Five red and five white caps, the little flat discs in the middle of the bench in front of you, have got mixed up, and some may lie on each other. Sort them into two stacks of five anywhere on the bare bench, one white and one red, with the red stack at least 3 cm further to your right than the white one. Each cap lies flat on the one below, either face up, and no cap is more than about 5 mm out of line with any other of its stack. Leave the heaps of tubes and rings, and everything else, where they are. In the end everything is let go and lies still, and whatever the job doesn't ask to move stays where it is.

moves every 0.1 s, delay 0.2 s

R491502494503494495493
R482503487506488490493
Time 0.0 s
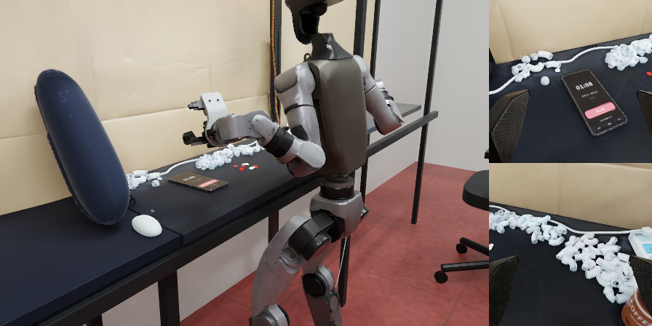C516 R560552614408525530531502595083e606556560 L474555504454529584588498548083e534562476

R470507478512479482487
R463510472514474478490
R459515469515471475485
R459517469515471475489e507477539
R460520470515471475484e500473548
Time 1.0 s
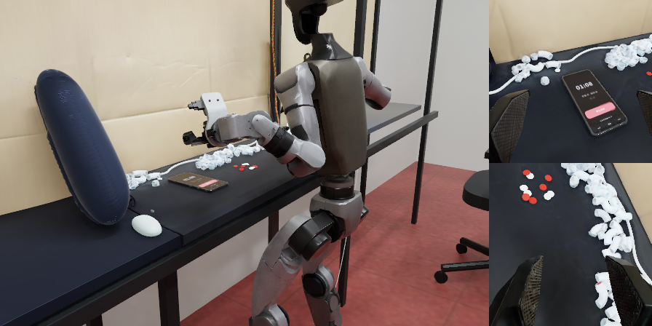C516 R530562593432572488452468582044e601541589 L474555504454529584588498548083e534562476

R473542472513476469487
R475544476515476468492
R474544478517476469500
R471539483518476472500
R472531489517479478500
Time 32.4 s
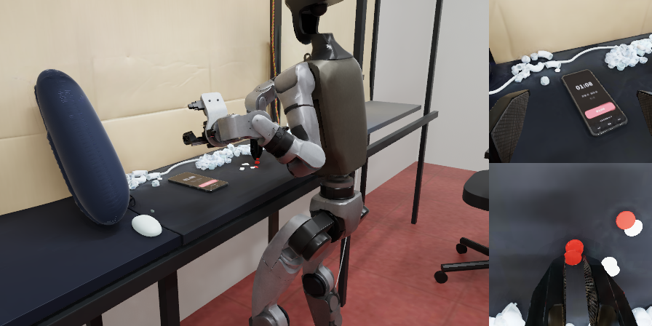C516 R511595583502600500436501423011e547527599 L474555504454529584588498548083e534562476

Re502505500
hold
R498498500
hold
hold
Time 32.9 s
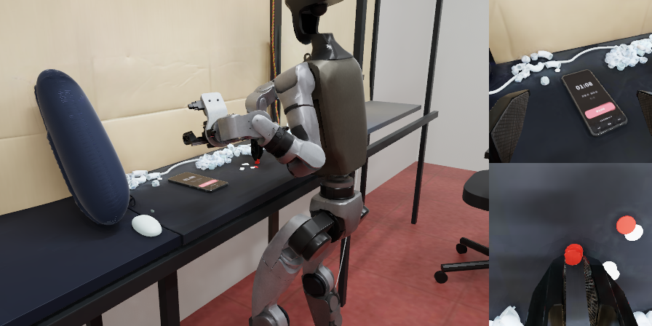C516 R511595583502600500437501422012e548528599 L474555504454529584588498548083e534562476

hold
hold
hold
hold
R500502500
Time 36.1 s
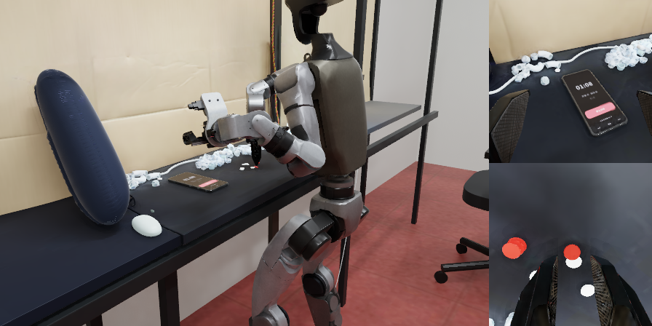C516 R510595571502600500501500400023e539528593 L474555504454529584588498548083e534562476

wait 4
R501504500
R501509501
R501511501
R500510500
R500506501501500499485
R500503501501500499485
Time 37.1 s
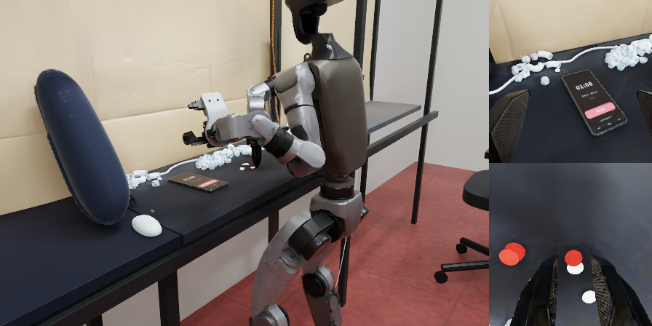C516 R510597572502600500502500400023e540530593 L474555504454529584588498548083e534562476

R501502499500500499491
R502502498
R502502498
R502502498
R502499498499500499505
R502496498
R502491498
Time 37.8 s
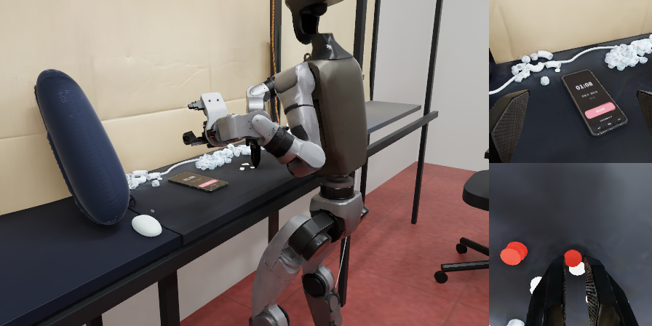C516 R510598572502600501501501400012e539530592 L474555504454529584588498548083e534562476

R501485500
R501483512500504500500
R502484522500509500500
R501492529500512501500
R500498530500513501500
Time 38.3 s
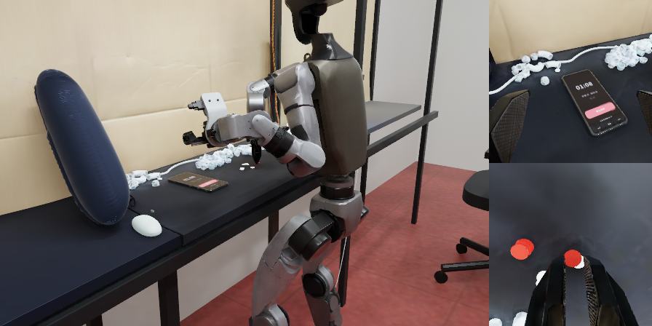C516 R511594574503600500498500400012e540528594 L474555504454529584588498548083e534562476

R499503520500509501500
R499504511501504500500
R499502504
R499500502
hold
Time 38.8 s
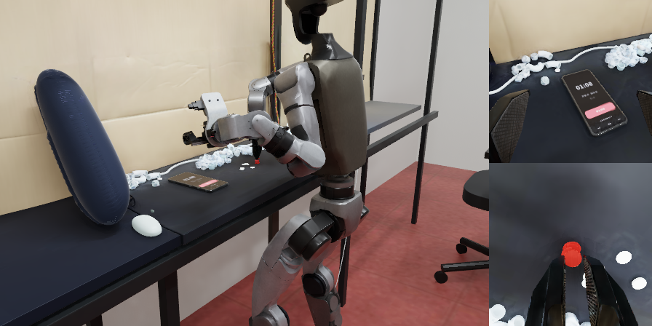C516 R511594582503600500485500401012e544527597 L474555504454529584588498548083e534562476

hold
hold
R499502501
R499504501
R499503501
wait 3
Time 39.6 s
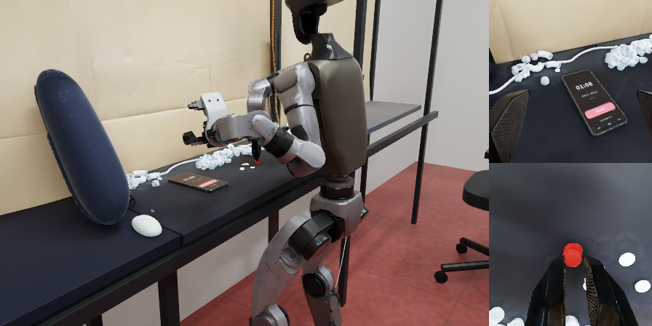C516 R511595583503600500485501401012e543528596 L474555504454529584588498548083e534562476

hold
hold
R500500501500500501514
R500500501500500500512
R500499500500501500508
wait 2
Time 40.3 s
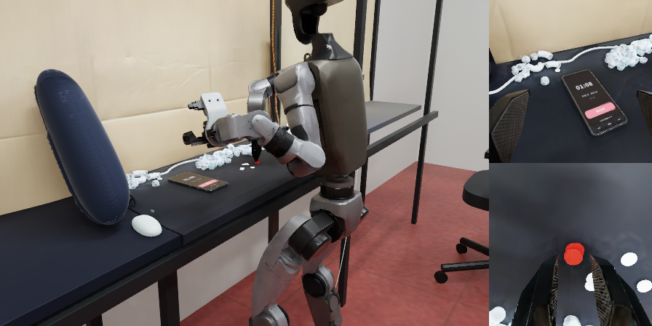C516 R511595583503600501485501401023e543528597 L474555504454529584588498548083e534562476

hold
R500496500
R500493500
R495491488500507500500
R492492477500514500500
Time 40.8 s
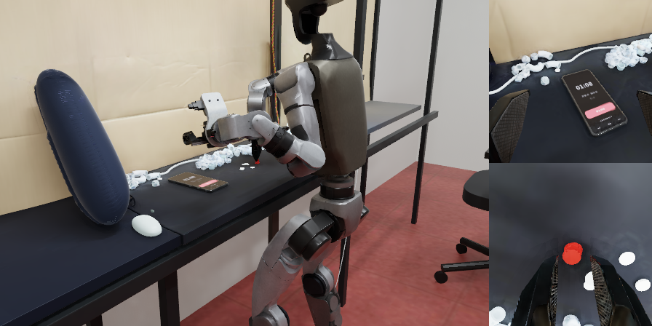C516 R511594583503600500484501401023e543528596 L474555504454529584588498548083e534562476

R489498467499520500500
R490503466499522500500
R494508478499515500500
R498510490499508500500
R500506498
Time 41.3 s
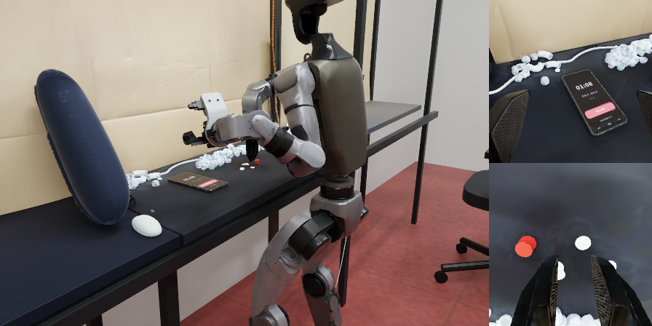C516 R507593573502600500463501407023e541529594 L474555504454529584588498548083e534562476

R500504500
R500502500
R500502501
hold
R501502500
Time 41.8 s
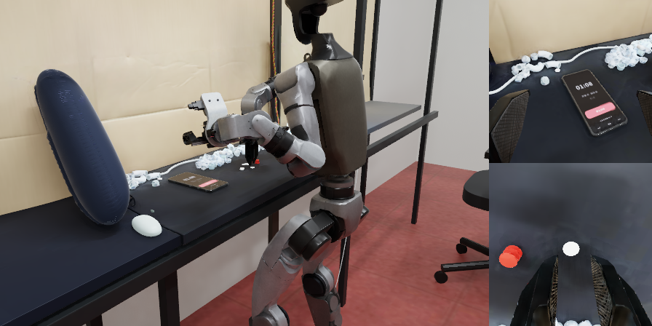C516 R507595571502600499459500409023e540530593 L474555504454529584588498548083e534562476

hold
hold
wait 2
R501504500
R502507501
R502508501
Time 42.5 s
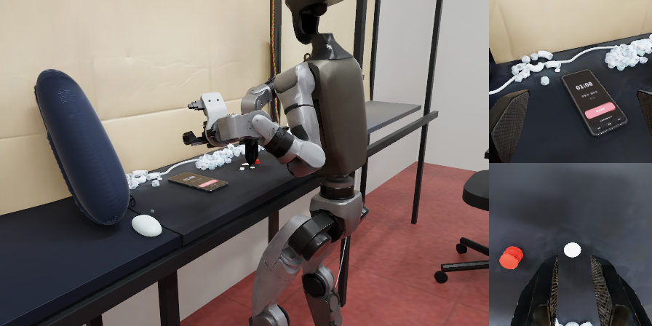C516 R507595571502600499459500409023e540531593 L474555504454529584588498548083e534562476

R500508501
R499505501501500500485
R499502501501500500485
R501502499500500500491
R501502498
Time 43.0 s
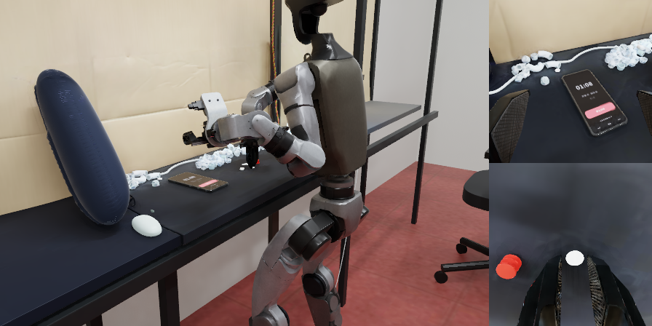C516 R507598572502600500459501409015e541532593 L474555504454529584588498548083e534562476

R501502498
R501502498
R501496498499500500505
R501490498
R493487495499497500500
R482485492500495500500
R475492490500494500500
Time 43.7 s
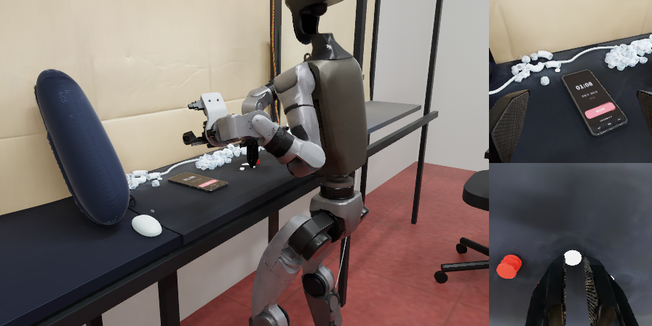C516 R507597571502600500460501408012e540531592 L474555504454529584588498548083e534562476

R474498491500495500500
R483502497
R492503502
R498501506
R499500503
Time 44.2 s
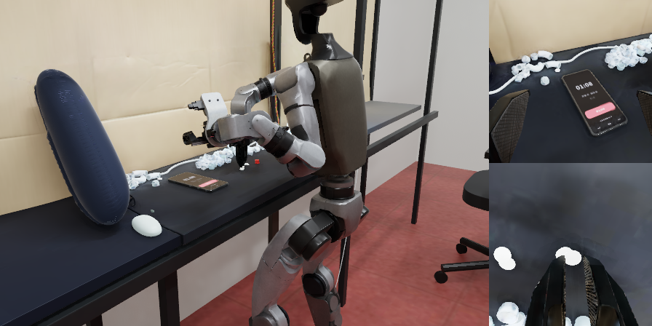C516 R499595566502600499467500406012e533530585 L474555504454529584588498548083e534562476

R500500502
R500499502
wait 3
R500501501
R501503501
R501502501
hold
hold
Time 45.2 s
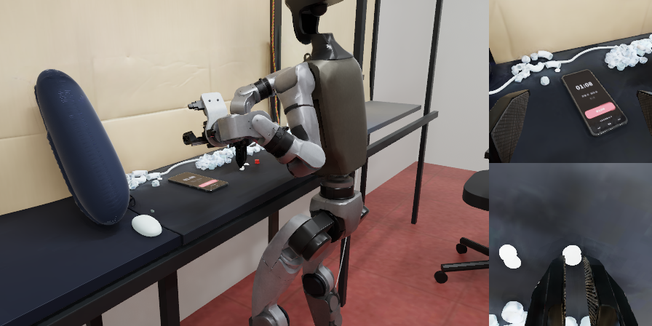C516 R499596567502600500467501406012e533531585 L474555504454529584588498548083e534562476

hold
R500501500500500500514
R500501500500500500512
R500501500500500500508
hold
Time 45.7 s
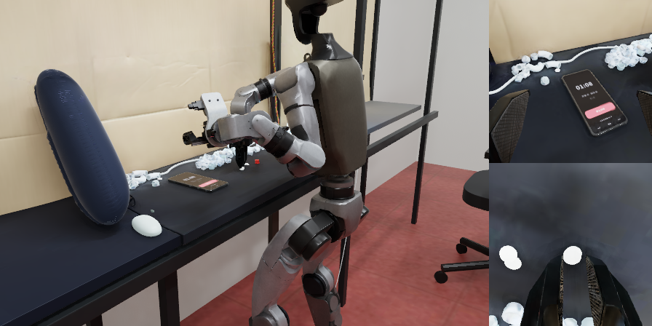C516 R499596567502600500467501406019e533531585 L474555504454529584588498548083e534562476

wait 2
R500496500
R500493500
R504488512500497500500
R507485523499495500500
R510491530499492500500
R511499529499491500500
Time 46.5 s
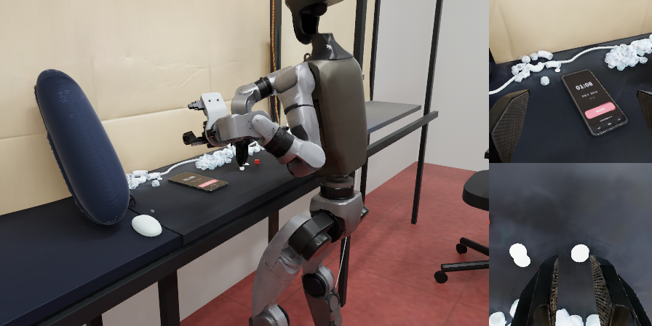C516 R500594570503600501468502405023e534530586 L474555504454529584588498548083e534562476

R506503519500494501500
R503504511
R500503502
hold
hold
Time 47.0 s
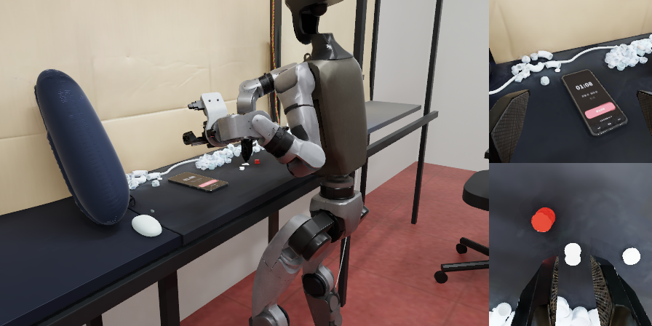C516 R503594579502600500476501403023e537528591 L474555504454529584588498548083e534562476

hold
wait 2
R499504500
R500509500
R500511500
R500510500
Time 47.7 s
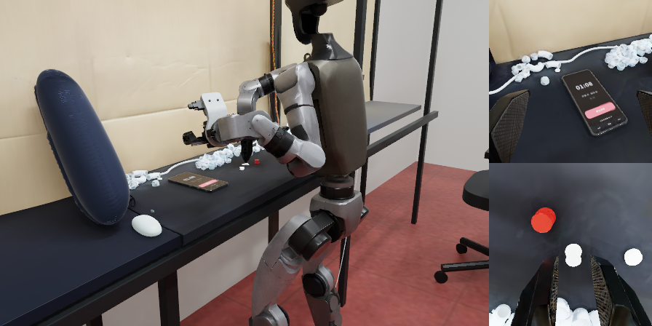C516 R503595579502600500475501403023e537528591 L474555504454529584588498548083e534562476

R500506501501499500486
R501503502501500499486
R501502499500500499491
R501502498
R501502498
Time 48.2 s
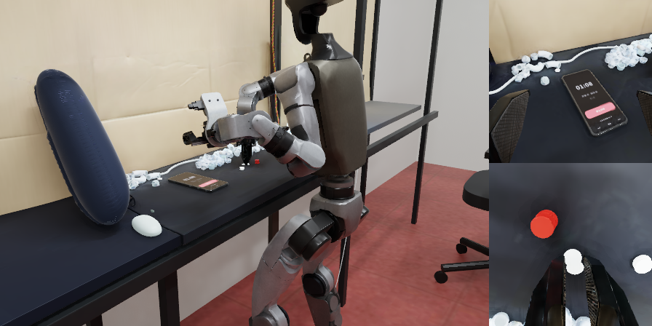C516 R503598580502600501476501403012e537530590 L474555504454529584588498548083e534562476

R501502498
R501495498499499500505
R501488498
R497484486500502500500
R491482474500505500500
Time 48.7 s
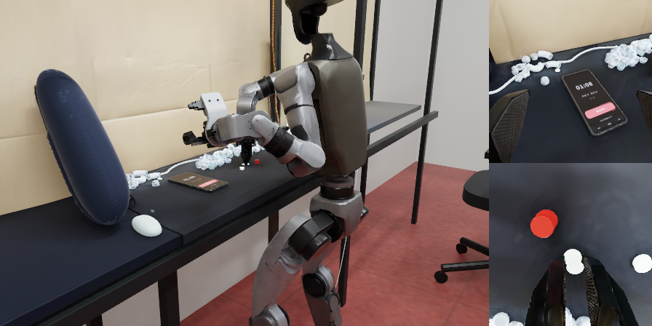C516 R503597580502600500475501403012e536530589 L474555504454529584588498548083e534562476

R487490464499507500500
R486498463499507500500
R491502477500505500500
R495503493500504501500
R498502501
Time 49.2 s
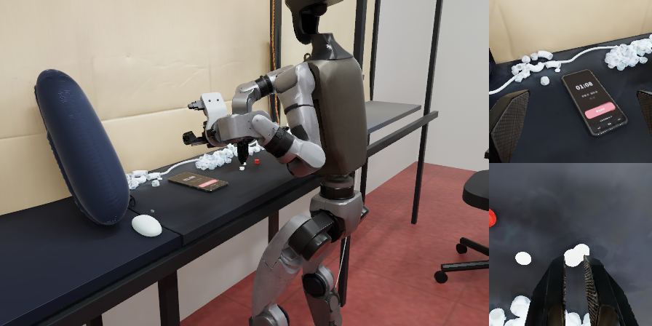C516 R500594568503600500470501405012e534529586 L474555504454529584588498548083e534562476

hold
hold
hold
hold
R500502500
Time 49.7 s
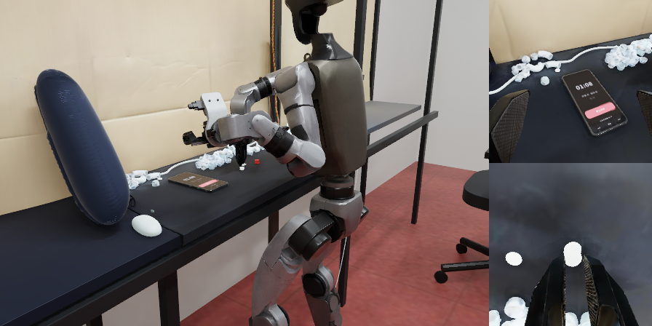C516 R499595567502600500467501405012e533530585 L474555504454529584588498548083e534562476

R500503500
R500503500
hold
hold
hold
R501501500500500499514
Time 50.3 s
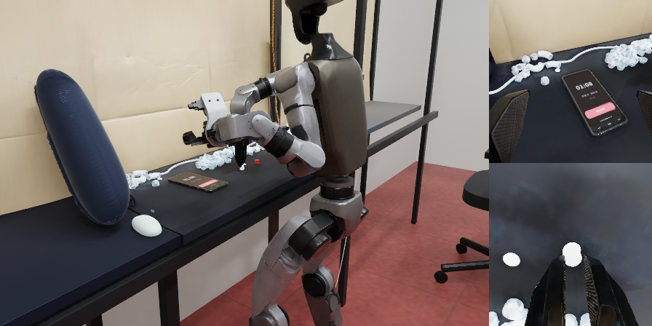C516 R498595567502600500467500405012e533530585 L474555504454529584588498548083e534562476

R500501500500500500512
R500500500500500500508
hold
hold
hold
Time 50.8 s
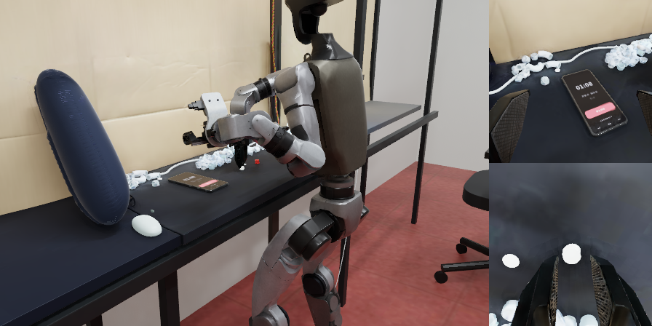C516 R499595567502600500468500405023e533530585 L474555504454529584588498548083e534562476

R500496501
R500493501
R502491512500503500500
R502491524500505500500
R503496532499506500500
R503502533499506500500
R501505523500504501500
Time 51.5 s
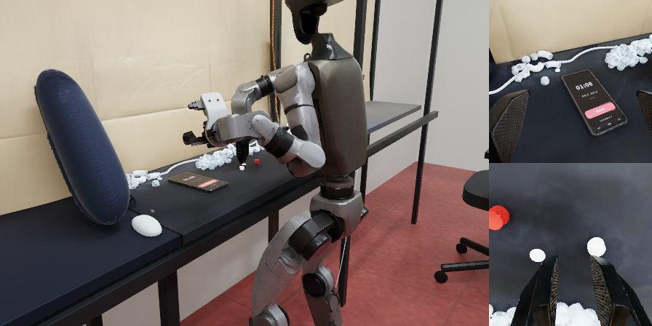C516 R500594573503600500464501407023e535529588 L474555504454529584588498548083e534562476

R501506511
R501504503
R500502502
hold
hold
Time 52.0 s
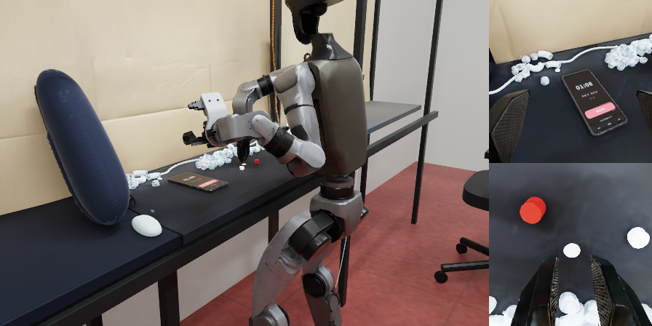C516 R500595580502600500460500408023e536529589 L474555504454529584588498548083e534562476

hold
hold
R501504501
R501507501
R501509501
R500508501
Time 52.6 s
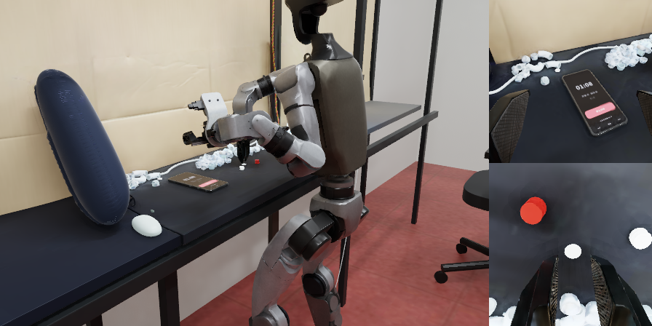C516 R501596580502600500459501409023e536529589 L474555504454529584588498548083e534562476

R500505501500500500485
R500502501500500500485
R500502499500500500492
R501502497
R501502497
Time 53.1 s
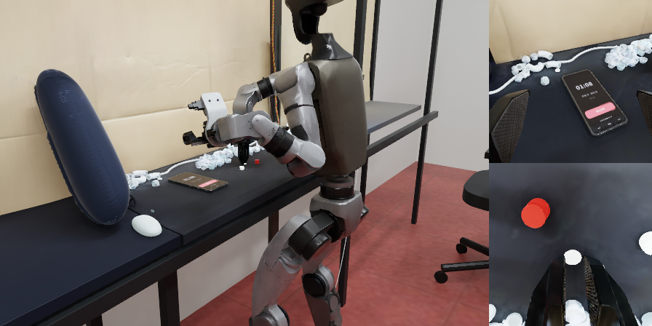C516 R501598581502600500460501409012e536530589 L474555504454529584588498548083e534562476

R501502497
R501497498
R501492498
R499485485
R495478474
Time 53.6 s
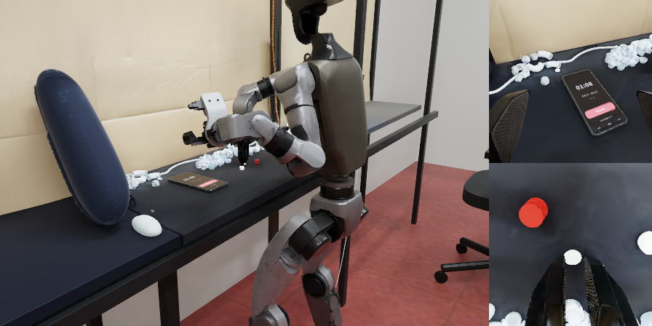C516 R501597580502600500460501409012e536530588 L474555504454529584588498548083e534562476

R492484463
R492494461
R494501474
R496502491
hold
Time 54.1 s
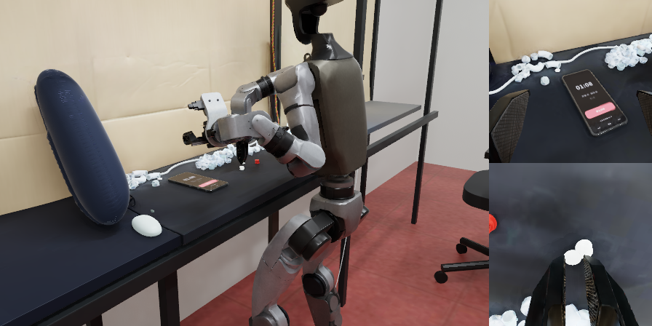C516 R499594568503600500460501408012e534530587 L474555504454529584588498548083e534562476

hold
R499498501
hold
hold
hold
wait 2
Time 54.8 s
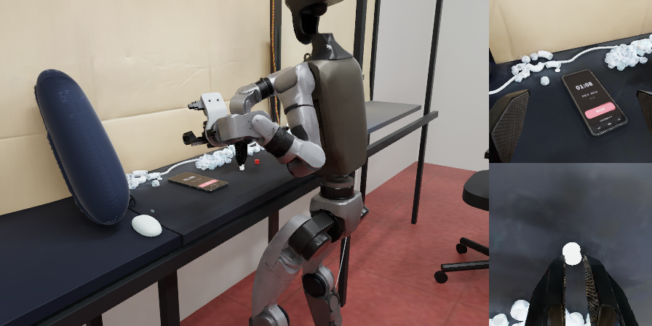C516 R499594567502600500460501409012e534530586 L474555504454529584588498548083e534562476

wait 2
R500502501
R499503501
R500503501
R501503500
R501502499
R501502500
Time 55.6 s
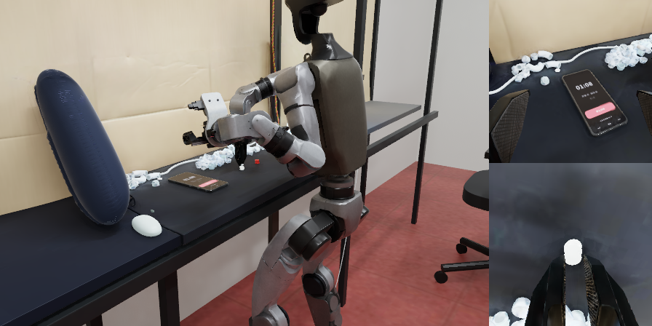C516 R498594567502600500459501409012e534530586 L474555504454529584588498548083e534562476

R501502499500500499512
R501502500500500499512
R501501500500500499509
hold
hold
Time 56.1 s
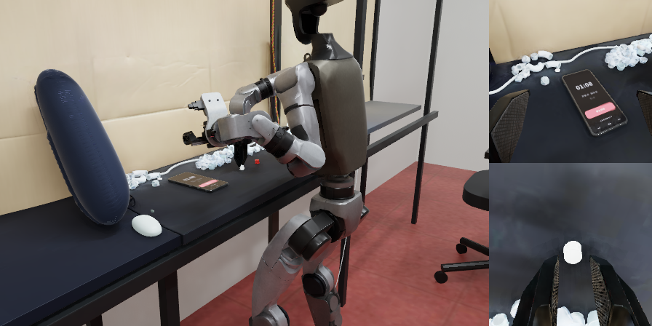C516 R499595567502600500459501409022e534531585 L474555504454529584588498548083e534562476

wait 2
R500497500
R500493500
R501483510500510501517
R501473520500520501517
R502470529500527502510
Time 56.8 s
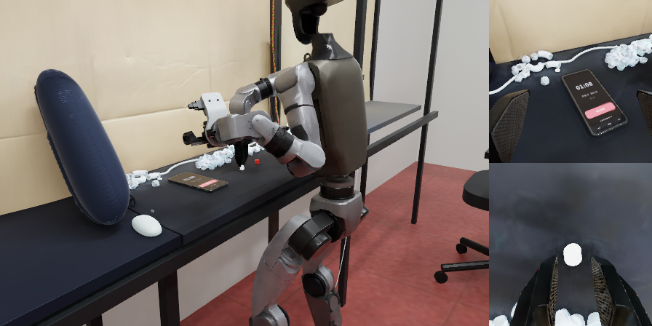C516 R499594568503600500458501409026e534530586 L474555504454529584588498548083e534562476

R503472529499527501500
R501482521499518501500
R498490506499507501500
R497495499
R497496500
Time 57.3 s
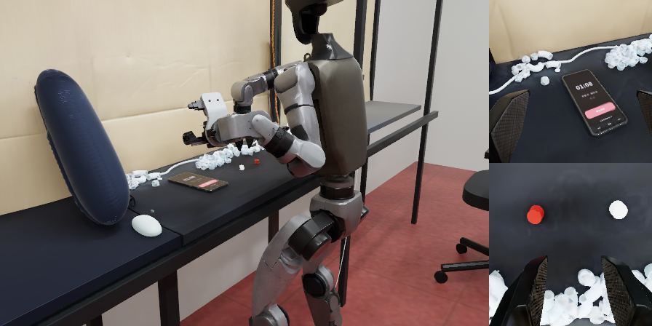C516 R501585579504600500431502428039e540526594 L474555504454529584588498548083e534562476

R497496500
R497496500
R498497500
R499498500
hold
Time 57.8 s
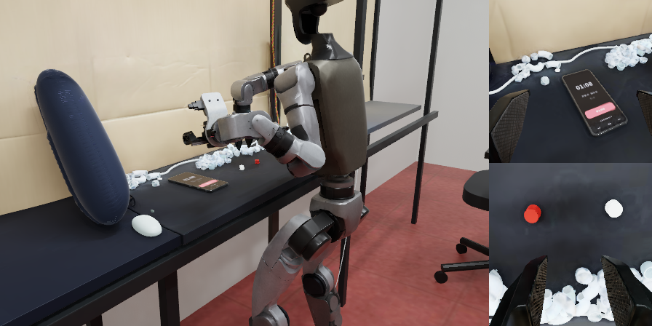C516 R501584579503600499431501428039e540526594 L474555504454529584588498548083e534562476

hold
hold
hold
hold
hold
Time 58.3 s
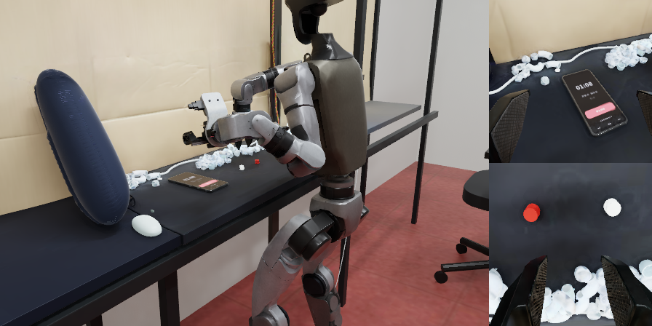C516 R500584579502600499431501428039e540526594 L474555504454529584588498548083e534562476

hold
hold
hold
hold
hold
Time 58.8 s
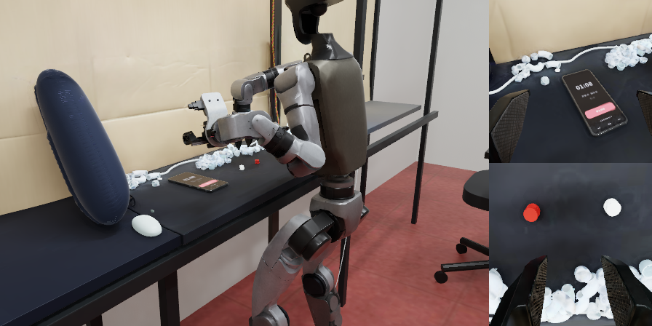C516 R500584579502600499431501428039e540526594 L474555504454529584588498548083e534562476

hold
hold
hold
hold
hold
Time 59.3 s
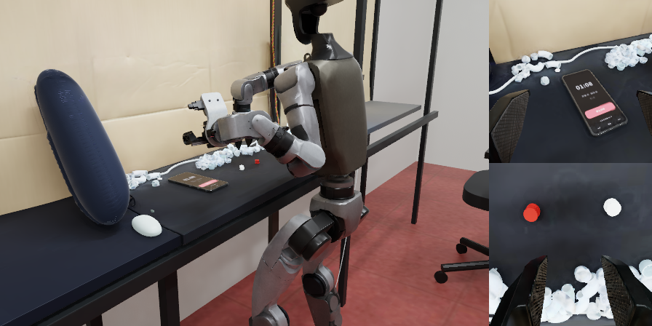C516 R500584579502600499431501428039e540526594 L474555504454529584588498548083e534562476

done
